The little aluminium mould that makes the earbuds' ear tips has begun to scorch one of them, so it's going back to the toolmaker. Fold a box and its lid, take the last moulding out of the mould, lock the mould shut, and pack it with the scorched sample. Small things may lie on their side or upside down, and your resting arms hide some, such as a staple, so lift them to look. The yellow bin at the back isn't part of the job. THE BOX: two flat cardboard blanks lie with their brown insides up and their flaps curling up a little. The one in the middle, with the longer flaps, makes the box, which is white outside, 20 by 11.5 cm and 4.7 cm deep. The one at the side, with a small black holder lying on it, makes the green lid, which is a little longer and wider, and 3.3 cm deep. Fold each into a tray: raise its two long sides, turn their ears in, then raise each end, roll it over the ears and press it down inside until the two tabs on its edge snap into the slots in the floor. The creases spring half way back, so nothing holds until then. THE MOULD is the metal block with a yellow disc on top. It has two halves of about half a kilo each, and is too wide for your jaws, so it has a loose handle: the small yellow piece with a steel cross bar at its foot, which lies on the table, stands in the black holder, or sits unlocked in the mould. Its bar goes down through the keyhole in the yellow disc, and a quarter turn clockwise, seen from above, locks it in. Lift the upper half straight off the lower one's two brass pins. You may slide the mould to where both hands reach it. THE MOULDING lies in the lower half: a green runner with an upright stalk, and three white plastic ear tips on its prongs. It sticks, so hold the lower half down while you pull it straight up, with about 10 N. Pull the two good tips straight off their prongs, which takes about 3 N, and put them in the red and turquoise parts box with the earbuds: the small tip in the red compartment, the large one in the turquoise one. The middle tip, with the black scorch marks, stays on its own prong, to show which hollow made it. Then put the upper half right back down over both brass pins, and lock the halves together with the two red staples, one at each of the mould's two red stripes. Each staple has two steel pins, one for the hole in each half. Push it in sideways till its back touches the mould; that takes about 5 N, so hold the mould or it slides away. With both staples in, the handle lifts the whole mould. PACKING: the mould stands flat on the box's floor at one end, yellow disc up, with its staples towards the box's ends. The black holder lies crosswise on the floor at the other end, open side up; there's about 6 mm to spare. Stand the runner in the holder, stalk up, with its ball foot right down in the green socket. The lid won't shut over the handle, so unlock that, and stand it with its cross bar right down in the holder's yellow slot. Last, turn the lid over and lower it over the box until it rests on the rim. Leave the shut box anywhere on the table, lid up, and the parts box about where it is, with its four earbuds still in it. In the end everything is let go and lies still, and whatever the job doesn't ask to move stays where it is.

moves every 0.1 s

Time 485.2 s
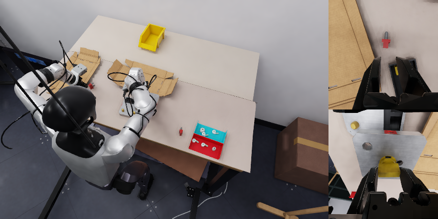C560 R476714390525597494523500597034e479664351 L393722415524591534582499443024e369658366

R503493504
R503495503
R503497501
R501498501
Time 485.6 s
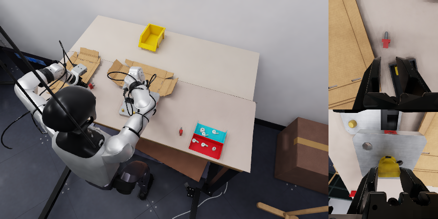C560 R476713390526596495524498597034e479663351 L393722415524591534582499443024e369658366

hold
hold
hold
hold
R487501499500499500490
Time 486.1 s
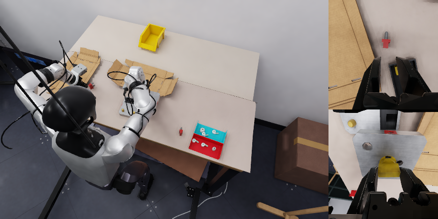C560 R476713390526596495524498597034e478663351 L393722415524591534582499443024e369658366

R474501497500498500490
R463501496
R463502495499497501490
R474502496
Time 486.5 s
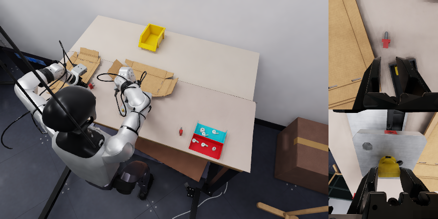C560 R466713390527596496522498598034e473663353 L393722415524591534582499443024e369658366

R479501496e487491503
R480501497500499501490e487489503
R480502495
R486506494
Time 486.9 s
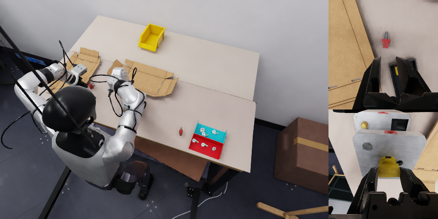C560 R459712389526596497521497598034e469660354 L393722415524591534582499443024e369658366

R489504496498499500490
R491504498
R494505498
R496506499e495497500
